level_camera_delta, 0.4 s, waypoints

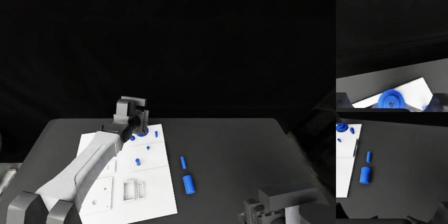R 218 457 41, -12 72 68, 99 0 17, 49. L -118 562 390, 14 64 75, 98 -1 -18, 48. Camera 621, 1 76 65, 100 -2 0

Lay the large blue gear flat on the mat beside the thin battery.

R500500500500500500499 L502518504496500501501
